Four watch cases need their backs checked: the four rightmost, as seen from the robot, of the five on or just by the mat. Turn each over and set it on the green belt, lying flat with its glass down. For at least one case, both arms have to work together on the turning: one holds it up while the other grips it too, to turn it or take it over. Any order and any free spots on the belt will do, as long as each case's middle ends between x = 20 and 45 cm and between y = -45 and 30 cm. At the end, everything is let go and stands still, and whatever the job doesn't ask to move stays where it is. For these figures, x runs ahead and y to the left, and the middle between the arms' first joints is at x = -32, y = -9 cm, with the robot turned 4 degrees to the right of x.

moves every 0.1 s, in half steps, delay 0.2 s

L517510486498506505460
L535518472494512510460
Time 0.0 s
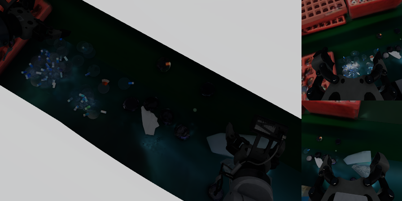C577 R565679276526560576594503465121e513672164 L435674352558557557570500429121e391668243

L548524459493516513471
L552524457495516512490e481498499
L544522464497512511500e474496503
L540524464495512512500
L546526459495514512500
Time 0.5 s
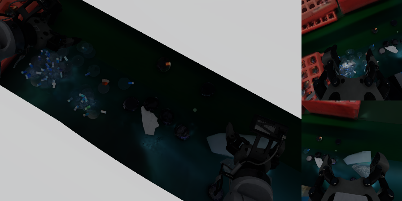C577 R565679276526560576594503465121e513672164 L445679344558565549563502422080e390668243

L550526458495514512500
L554528456495514512500e490498510
L556528457494514510500e485496515
L550532458495516512500
L548532459495514512500
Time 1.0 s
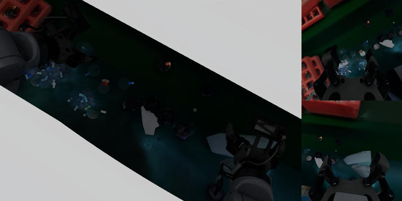C577 R565679276526560576594503465121e513672164 L457686333556573539553504415080e389667244

L550532458495514512500
L554530456494514510500e504498523
L555532458494514510500e502496529
L549534461496516514500
L548534462496514514500
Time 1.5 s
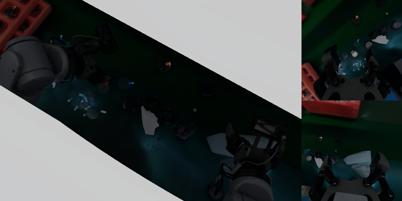C577 R565679276526560576594503465121e513672164 L469694323552580528542504409080e390667247

L552534462494514510500
L553536459492514511500e522496527
L551536460494514510500e520494532
L547538465495516512500
L542540469494514515500
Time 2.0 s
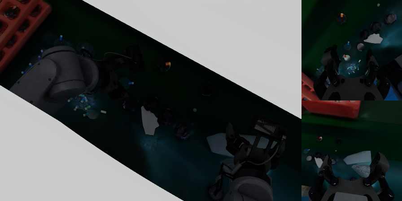C577 R565679276526560576594503465121e513672164 L481704313546587518530503405080e396667253

L542534472495512512500
L525516484497508504500e511494524
L519516489498508505500e505490529
L515524494499510510500
L517522490496510509500
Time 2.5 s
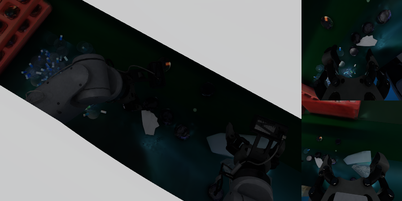C577 R565679276526560576594503465121e513672164 L490711307540591510520502402080e402666258

L517516490497508506500
L514510492497506504500e506490524
L510510494497506504500e501490527
L504512503498506505500
L503512501498506505500
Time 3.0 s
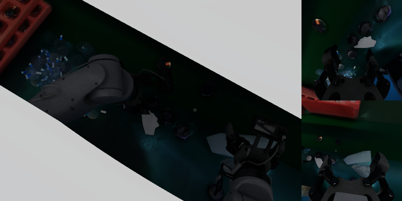C577 R565679276526560576594503465121e513672164 L494716304534594504513500401080e405664263

L506510499498506505500
L509510495497506504500e505488525
L509506495e497488527
L497504504
L497502504
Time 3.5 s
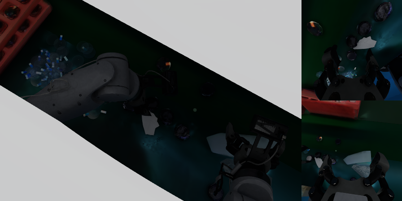C577 R565679276526560576594503465121e513672164 L495719304531595501509498400080e407662267

hold
hold
L506526503500494500493
L515550503500486500493
L519556496499488503500
L519550494498494501500
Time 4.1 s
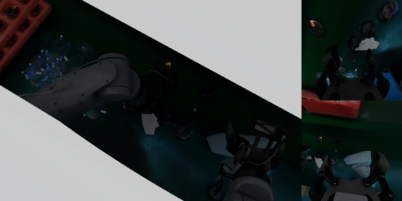C577 R565679276526560576594503465121e513672164 L496722306531595503512499401075e407661269

L516534496
L511522496
L510512497500500500460
L508508498500500500460
R490500503500496509460 L508502498502500499470
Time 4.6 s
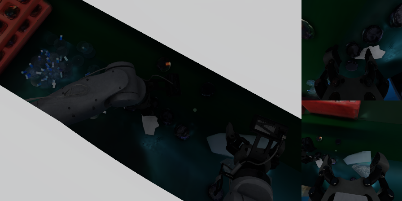C577 R565679276526560576594503465121e513672164 L498732305530595504517498401067e411661267

R481500506504492519460 L505498497502500499487e498496508
R474498507505490525472 L505498497499500498487e497496511
R468498509503488530491 L501500502500502500487
R466496512503488530500 L499486503501504490490
R466496512505488529500 L502472499502506478490
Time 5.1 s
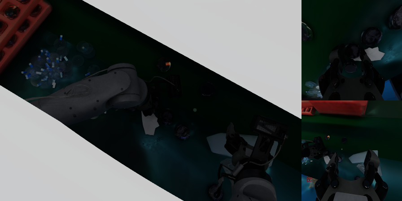C577 R559679277511561578594518472081e513672166 L499733305530595504517498401043e410661268

R461498513506488531500e520498503 L496464500501508469490
R461498513506488531500e528496496 L494458497501508465490
R464500509502488529500 L490452494501508465490
R464500509502488529500 L489448492501510465490
R463498512503488530500e526496497 L486446492501510465490
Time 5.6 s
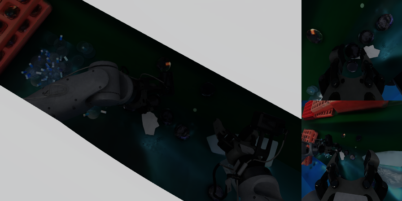C577 R548679280484557581587546485081e516672168 L501725305552585503510497400043e399662267

R461498513504488532500e534492490 L484448493501508465490
R464504509502486529500 L485448490499508466490
R462502510503486530500 L484448488499510466490
R458500512503488530500e522494499 L482448489501510465490
R459498513505488529500e528492493 L482450487501508465490
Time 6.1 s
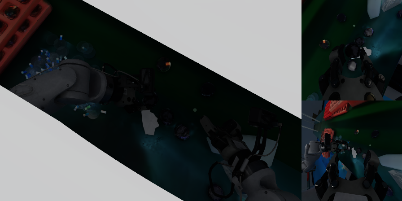C577 R537678283459546579572570496081e521671169 L500710303578563498499497400043e383661264

R463504507502486529500 L482450487501508465490
R462502510503486530500 L483450486501510465490
R458498512504486532500e516496507 L483450486502510467490
R457498513504488532500e521494504 L483452486500508468490
R461504508502486529500 L485452485499508466490
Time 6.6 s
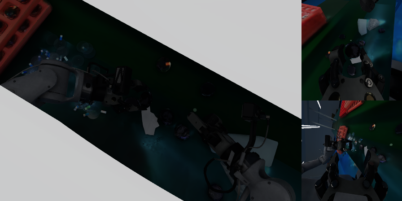C577 R526677285439528574548587507081e524671171 L498696299594534491489502401043e373659261

R461502508502486529500 L488454486500510468490
R475500509503492517500e516496505 L492474490501506481490
R479498507503494517500e523494501 L496478493499504482490
R479502503501492518500 L499470489500506475490e497490520
R478504505501492518500 L502476487500506479490e499490523
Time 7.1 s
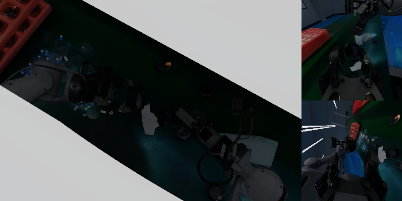C577 R516676288427509568525596514081e527670174 L496684296598508484483507402043e370657260

R481498506504492519500 L505484488501508481490
R484496504504492519500e521494509 L507486492500506479490
R487498505502494515500e528490505 L511488491499504482490
R491506500499494510500 L511488491498504485490
R494502501499496507500 L509490495500502491490
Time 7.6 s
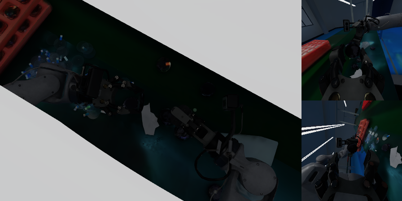C577 R511675289422495563508598518081e529669176 L497679294597490479480511403043e372657263

R492500502501496511500 L510494497500502488490
R490496503503494514500e519492510 L513492495499504482490
R489500504502494515500e525490511 L515496494499506482490e531504519
R496506500498496505500 L510496497500504491490e519500517
L506500499
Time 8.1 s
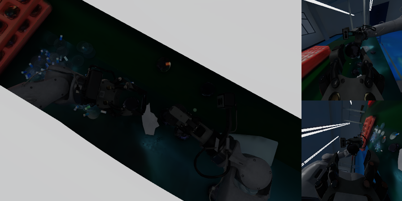C577 R509675289421485559496598519081e531669178 L499677292594478475478514403043e376659264

L503496498
L503496498
L503496498
L503496498
hold
hold
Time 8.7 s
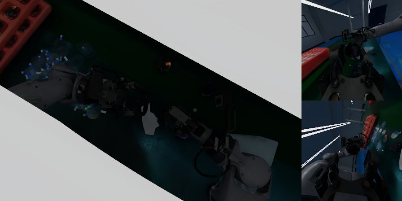C577 R509675289420484558494598519081e533668179 L500677292594476474477515404043e378659266

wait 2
R475498505
R448498509
R436498508
R442498507
R460498506e496502497
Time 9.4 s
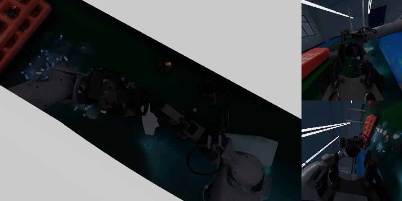C577 R503675290421485559495598519081e531669178 L501676292594476474477515404043e378659266

R470498503e502500499
R484500500502498499460
R493500499502498499460
R497502502499500498462
R497500502500500500478
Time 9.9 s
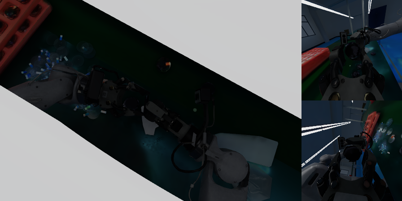C577 R495674291420484558494598519060e529669178 L501676292594476474477515404043e378659266

R497500499500500500478 L497500499500500500536
R497500499500500500478 L497500499500500500536
R516506500496502489490 L488502502501500511527
R535510501491504480490 L476504506505500520508
R558514502490504469490 L471514514507498528500
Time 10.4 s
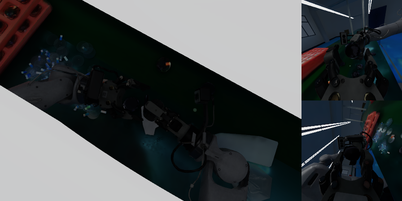C577 R495675291420486558496598518052e530669178 L500676292594477474477514404074e377658266

R568520508488506463490 L474528515508498535500
R573522512489506465490 L485534511507498533500e470474519
R571524513490504466490 L499536510506498531500e485480522
R553518509492504477490 L504528503505502522500
R551520510492504477490 L506524503505502520500
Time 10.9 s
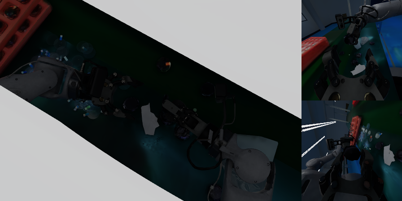C577 R510681293423514562524597508052e539665177 L496683295597504476475512404078e369654268

R559530511489504472490 L510534506506500527500
R550520511492504477490 L511524503505500520500
R550522511492504477490 L514522501505500520500e507492521
R558530513491504471490 L518530499506500527500e514492524
R550520511492504477490 L512522500505500520500
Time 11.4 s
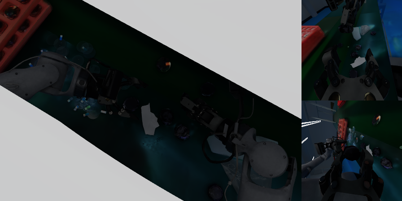C577 R523687296430536562544590499052e546660180 L498691296594526476473511404078e371653271

R549520514492504477490 L514522504505500520500
R559532515491504471490 L521530500506500527500
R548524512493504479490 L519518496504500519500
R546524513493504479490 L519518496504500519500
R556534514489506472490 L519532501504500528500e534496524
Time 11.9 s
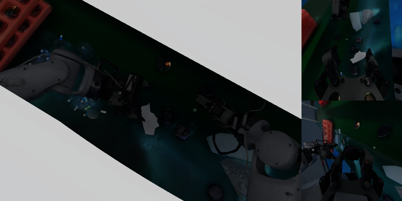C577 R536695299443555560563577490052e551656185 L501699296586547478471508405078e376652275

R546524513492504477490 L518520499505500520500e530494525
R545524514492504477490 L516522500505500520500
R554536515491504471490 L518532499504500528500
R539526513493502479490 L518522499505500520500
R537526514493504479490 L518522499505500520500
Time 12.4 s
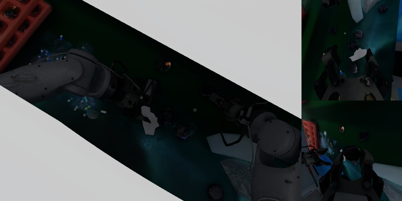C577 R549703302460572557579559481052e553653189 L504707296573565481470505405078e384652279

R548538517490506474490 L515534498504500528500
R535530513493504479490 L519522496504500519500
R530528513493502479490 L515520498504500519500
R532534512491502475490 L511526499505500525500
R526532510491504480490e485502527 L514520497505500520500
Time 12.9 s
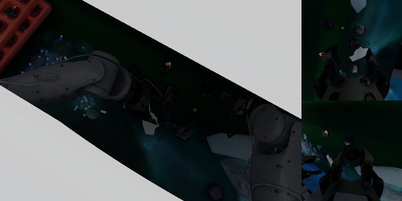C577 R560712305478583552588539474052e554651195 L507713296558580484469503405078e395653281

R517526509494504481490e483504523 L511516499504500519500
R509524509495504482490 L506516499502498520500
R506520506493502483490 L508512498503500517500
R506516506495500487490 L505510497502500512500
R503510505497500490490 L503506498502500508500
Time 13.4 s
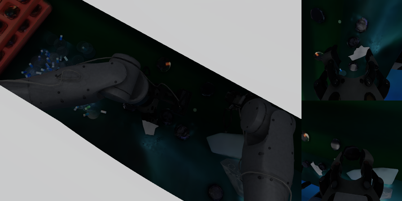C577 R566720306497589546593520469052e551651201 L508718296542590487470500405078e407652282

R504510503497502490490 L502506499500500509500
R502510503497502490490 L502508499501500511500
R499512503496502489490 L503508501502500512500
R499512503496502489490 L502508499502500512500
R497508504496500493490 L503504498502498508500
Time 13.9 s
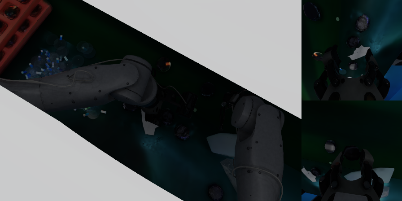C577 R568723306506590542594509467052e550651203 L509720296533594489470499405078e413651282

hold
hold
hold
hold
R500516500 L506524499
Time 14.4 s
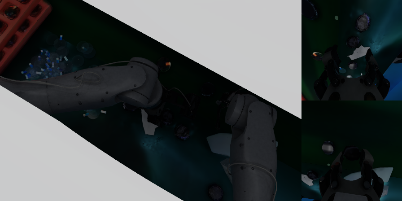C577 R568724307510591540594504467052e549651205 L509721296529595490470499405078e416651282

R500534500 L513548495
R499538498 L513552490
R496532497 L511548491
R497518499 L508536493
R497512499 L506526494
R497506499500500500517 L505514497498502501460
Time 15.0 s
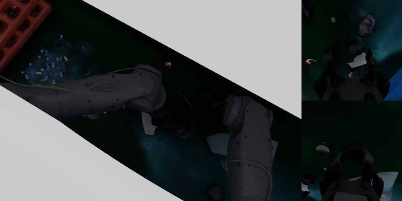C577 R568731307511591540594504466052e547652207 L512731295529595490471499404078e421651280

R497502499500500500517 L503508498500502500460
R495486498505498509513 L503502501499500498465
R494470497508496518500 L500500500500500500479
R495454491510496526500 L499500498500500500479
R489446488511496533500 L499500498500500500479
